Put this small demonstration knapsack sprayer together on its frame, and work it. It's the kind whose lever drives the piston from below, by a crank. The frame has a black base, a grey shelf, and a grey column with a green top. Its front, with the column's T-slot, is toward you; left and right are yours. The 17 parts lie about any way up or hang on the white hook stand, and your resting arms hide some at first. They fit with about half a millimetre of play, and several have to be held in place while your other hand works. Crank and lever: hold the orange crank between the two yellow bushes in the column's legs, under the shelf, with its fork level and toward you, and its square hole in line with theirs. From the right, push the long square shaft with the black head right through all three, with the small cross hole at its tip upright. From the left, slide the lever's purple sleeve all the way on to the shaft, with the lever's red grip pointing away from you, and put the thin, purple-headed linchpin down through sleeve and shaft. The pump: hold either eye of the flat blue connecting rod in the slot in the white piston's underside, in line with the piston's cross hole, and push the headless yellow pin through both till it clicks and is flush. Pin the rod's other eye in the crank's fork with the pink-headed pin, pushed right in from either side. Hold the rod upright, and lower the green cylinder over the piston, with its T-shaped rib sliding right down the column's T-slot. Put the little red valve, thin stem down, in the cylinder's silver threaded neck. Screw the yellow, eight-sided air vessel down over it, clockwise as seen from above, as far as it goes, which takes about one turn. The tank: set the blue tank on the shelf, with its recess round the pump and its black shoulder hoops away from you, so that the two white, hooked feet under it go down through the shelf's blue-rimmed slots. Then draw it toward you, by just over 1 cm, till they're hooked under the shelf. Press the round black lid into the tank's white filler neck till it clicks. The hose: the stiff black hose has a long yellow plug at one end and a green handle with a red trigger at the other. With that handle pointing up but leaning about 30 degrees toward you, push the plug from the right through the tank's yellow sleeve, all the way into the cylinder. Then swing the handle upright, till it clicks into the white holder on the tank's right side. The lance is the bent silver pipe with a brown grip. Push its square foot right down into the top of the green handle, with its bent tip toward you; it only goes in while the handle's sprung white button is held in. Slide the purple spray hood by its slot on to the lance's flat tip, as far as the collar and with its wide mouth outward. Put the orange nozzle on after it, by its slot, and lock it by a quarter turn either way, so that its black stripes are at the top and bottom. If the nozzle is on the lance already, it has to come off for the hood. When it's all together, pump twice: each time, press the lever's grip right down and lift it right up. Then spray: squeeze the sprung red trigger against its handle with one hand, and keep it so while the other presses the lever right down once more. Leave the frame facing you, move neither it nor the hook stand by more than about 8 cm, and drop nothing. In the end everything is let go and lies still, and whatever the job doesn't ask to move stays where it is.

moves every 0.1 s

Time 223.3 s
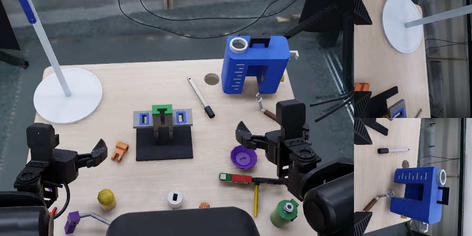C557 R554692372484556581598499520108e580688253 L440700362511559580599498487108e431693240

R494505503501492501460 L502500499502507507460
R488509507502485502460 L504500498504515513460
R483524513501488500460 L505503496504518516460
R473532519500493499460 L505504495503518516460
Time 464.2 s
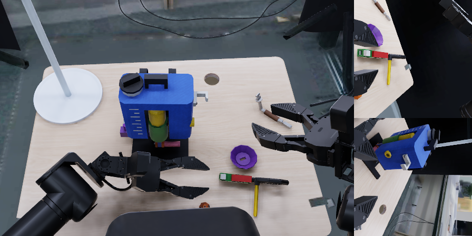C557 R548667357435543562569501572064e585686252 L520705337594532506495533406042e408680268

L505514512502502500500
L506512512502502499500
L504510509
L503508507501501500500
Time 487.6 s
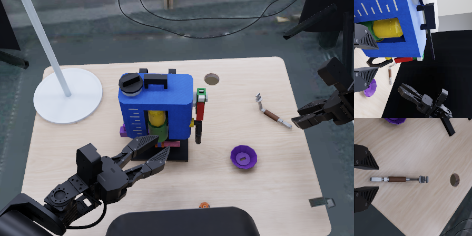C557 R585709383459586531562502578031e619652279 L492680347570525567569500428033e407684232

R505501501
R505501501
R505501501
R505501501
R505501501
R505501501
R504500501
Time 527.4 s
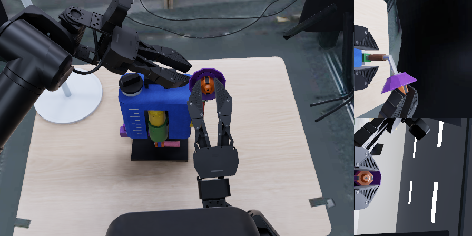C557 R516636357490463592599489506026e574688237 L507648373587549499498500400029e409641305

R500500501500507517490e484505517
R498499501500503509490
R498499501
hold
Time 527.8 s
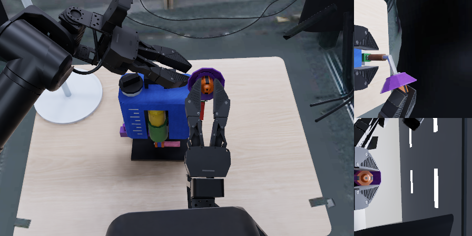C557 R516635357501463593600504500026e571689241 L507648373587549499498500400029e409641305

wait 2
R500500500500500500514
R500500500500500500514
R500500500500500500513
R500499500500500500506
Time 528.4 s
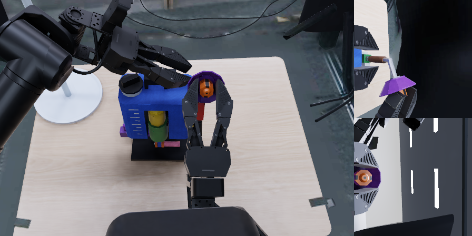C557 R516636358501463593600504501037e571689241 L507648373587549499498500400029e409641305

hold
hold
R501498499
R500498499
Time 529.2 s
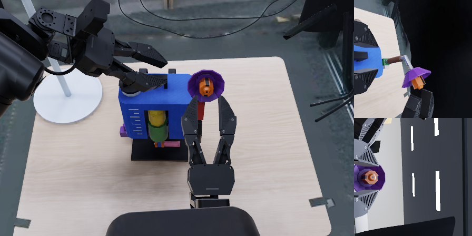C557 R516639349495464593600503506049e580686236 L491647372581557513499525403039e397639297

R509522490497485495518 L455496493522499510500
R511525499495484494507 L455496493521500510500
R514524503495483493500 L457500496521500510500
R514523503496483493500 L459505499522499510500
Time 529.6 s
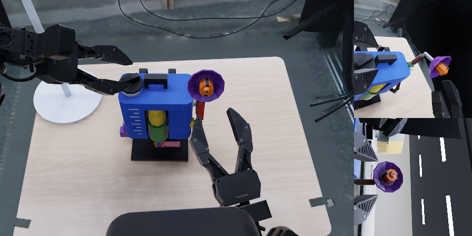C557 R520649348470472591595498531060e602676235 L473645371572561533494554416039e384637284

R514523504496483493500 L465514501521499510500
R512525504496483493500 L469520504521499510500
R511524505496483492500 L477532510520499510500
R511524507496483492500 L483541514520499510500
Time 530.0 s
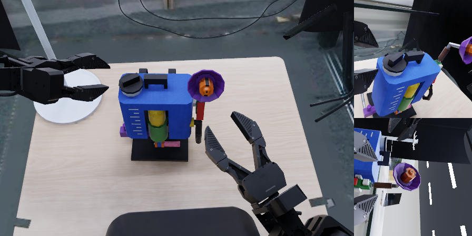C557 R523658350445482581583493555060e618662239 L461653375562556555486577437039e377637272

R509520509496483493500e522473515 L492552516518500509500
R508519510496483493500e517478516 L496558518517500509500
R507516511496484494500 L498560521516500508500
R506515514496484493500 L500560520516500508500
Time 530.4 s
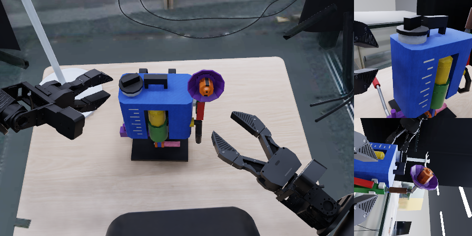C557 R525667353425493565566491575060e625653247 L458673384554546570475589461039e378643269

R503513515496483493500 L499560521516499508500
R503511517496483494500 L500561520516499508500
R501510518496483494500 L499561521516499508500
R500508520497484494500 L498561521516499508500
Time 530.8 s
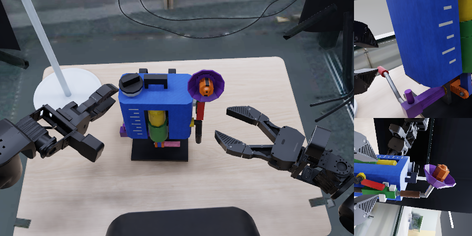C557 R525672357411503546546492588060e626651256 L458692393549534580465592483039e383652271

R498505522497484494500 L498539511508499505500
R497505522496483495500 L499518501
R496503523497483495500
R496503524497484495500
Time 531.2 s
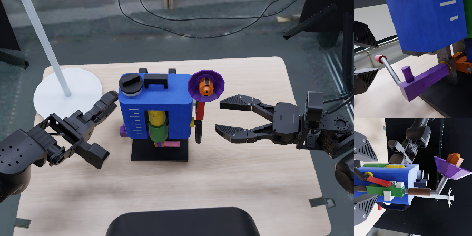C557 R524676364403514518518496598060e619656271 L458702395547530583461592489039e386657272

R495502524496484495500
R495503524496484495500
R496499517499491497500
R498497510
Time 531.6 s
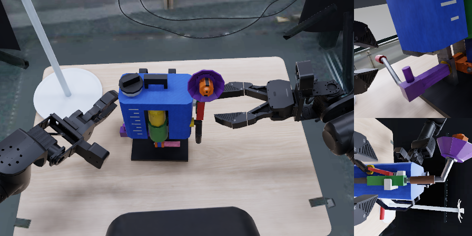C557 R523677371402520500500500600060e610658285 L458702395547530583461592489039e386657272

hold
hold
hold
hold
L505504508502500499500
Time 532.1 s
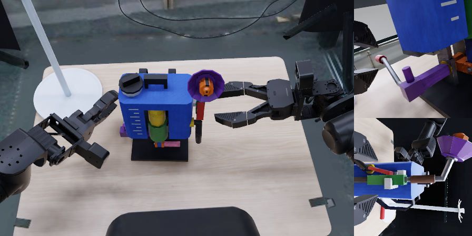C557 R523678371402520500500500600060e610658286 L458702396547530583462592489039e387657273

L510508515503500499500
L511510514502501500500
L508508511502501500500
L505505510
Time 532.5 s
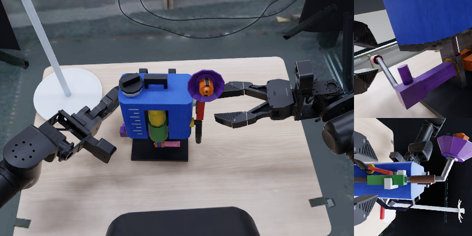C557 R523678371402520500500500600060e610658286 L461705402548526584462592493039e392660277

L506506508
L505504507
L504503503
L503502503
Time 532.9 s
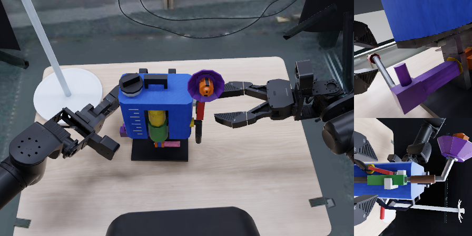C557 R523678371402520500500499600060e610658286 L463706404548526584462592493039e394662279

L504503504
L505503505
L505503504
L503502502501500500461
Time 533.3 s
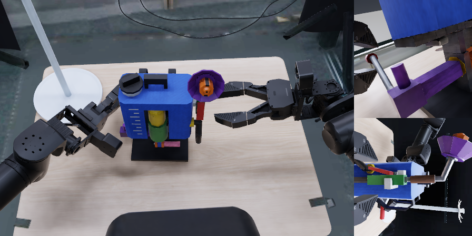C557 R523678371402520500500499600060e610658286 L464706406548526584462592493034e396662281

L502501500501500500461
L501502498500500500471
L501503498499501500482
L502503498499501500482
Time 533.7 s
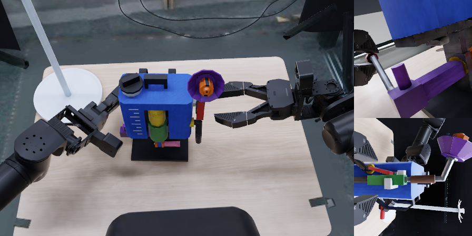C557 R523678371402520500500499600060e610658286 L464706407548526584462592493019e396662281

L501502498500500500482
L501502498
L502502498
L502502498
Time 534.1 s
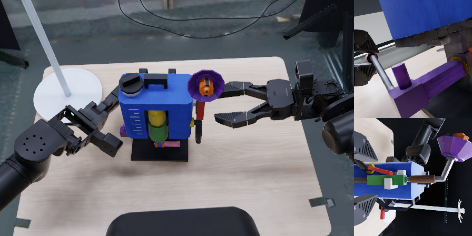C557 R523678371402520500500499600060e610658286 L464706407547525584462592493019e396662282

L502502498
L502502498
L502502498
L502502498
L502502498
L502502498
L501501498
L501501498
L501505500495500500490
L500510502491500500490
L501514503487501500490
L500515503486501501490
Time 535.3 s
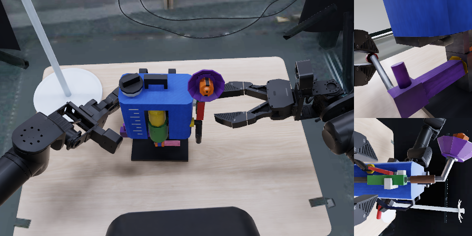C557 R523678371402520500500499600060e610658286 L464711408547537580462591481019e398661284

L500509502491500501490
L500508501493500500490
L500509500492500500490
L500509500492500500490
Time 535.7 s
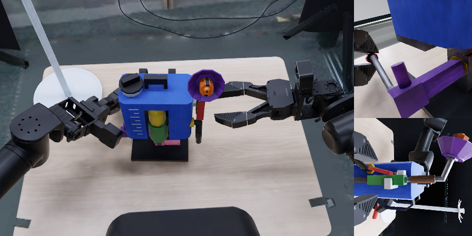C557 R523678371402520500500499600060e610658286 L464715408547546575462588470019e400660287

L500507500494500500490
L500507500494500500490
L500508499493500500490
L500508499493501500490
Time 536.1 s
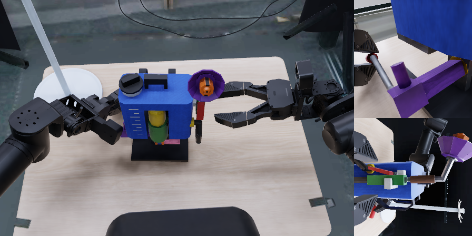C557 R523678371402520500500499600060e610658286 L464717408547552572462585463019e401659290

L500505500495501501490
L500503500
hold
hold
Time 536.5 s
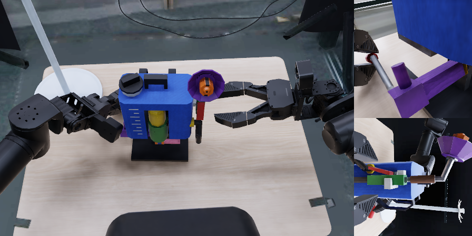C557 R523678371402520500500499600060e610658286 L464718408547555569461583461019e402659291

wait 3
L500497500503500500490
L500492500507500500490
L500488500511500499490
L500486499512500499490
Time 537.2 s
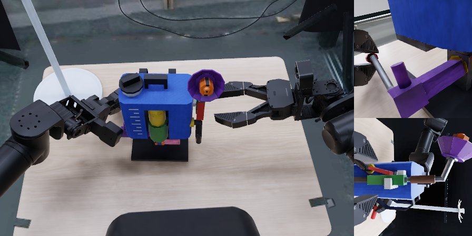C557 R523678371402520500500499600060e610658286 L464715408547546575461587471019e400660288

L499485498513499499490
L500483498514500500490
L500483496515500500490
L500483496516500499490
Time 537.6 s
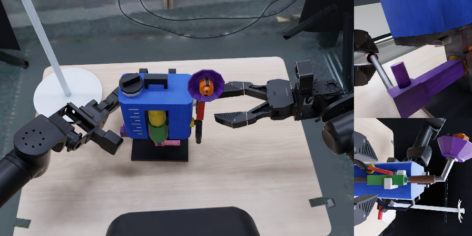C557 R523678371402520500500499600060e610658286 L464708407547529583462592490019e397662282

L499483494516500499490
L499483493516500499490
L499483492516500499490
L499484492516500500490
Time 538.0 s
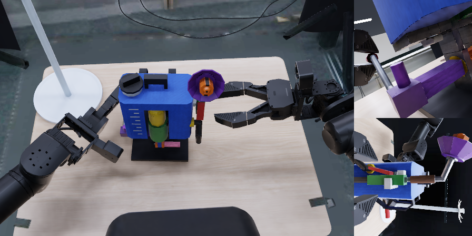C557 R523678371402520500500499600060e610658286 L464700404548507588462592513019e396665277

L499486491515500500490
L499487491514499499490
L498488491513499499490
L499489491512500500490
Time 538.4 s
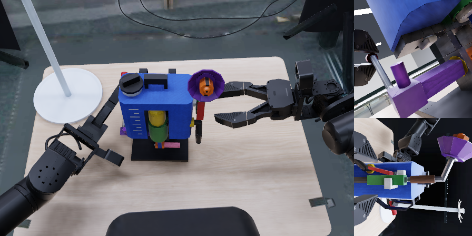C557 R523678371402520500500499600060e610658286 L464695401547491588463588529019e396668274

L500491491511500500490
L499492492510500500490
L499497496505500500490
hold
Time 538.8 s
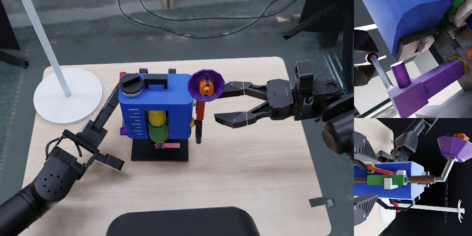C557 R523678371402520500500499600060e610658286 L464692398547480586462583540019e397670272

hold
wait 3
L500504503496500500490
L500507506492500500490
L500510508489500500490
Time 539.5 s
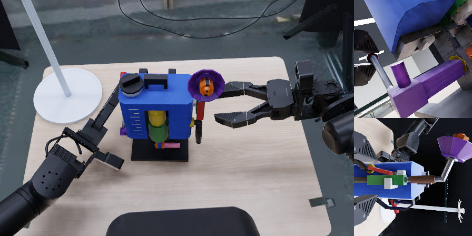C557 R523678371402520500500499600060e610658286 L464694400547486587463586534019e397669273

L500511509488500500490
L501512509486500501490
L500513509485500501490
L500514508484501500490
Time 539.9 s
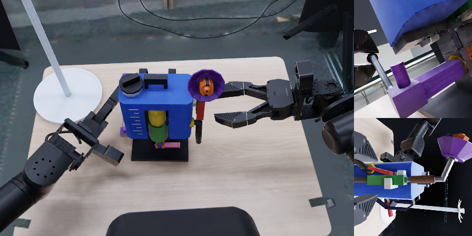C557 R523678371402520500500499600060e610658286 L464699403547501588462591519019e396666275

L500515508484501500490
L500516507484500501490
L500517507483500501490
L501518506483500501490
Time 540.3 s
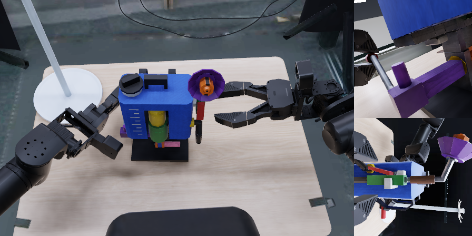C557 R523678371402520500500499600060e610658286 L464706406547525585462592494019e396663280

L501518505484500501490
L500517504485500500490
L500516502486500500490
L500510501491500500490
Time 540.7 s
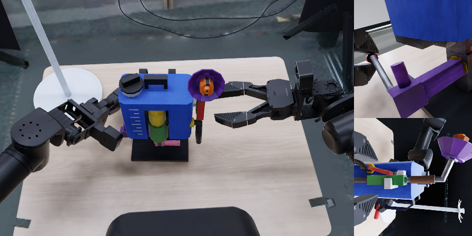C557 R523678371402520500500499600060e610658286 L464713408547541578462589476019e399661286

L500508501493500501490
L500509500492500501490
L500509500492500500490
L500506500494500500490
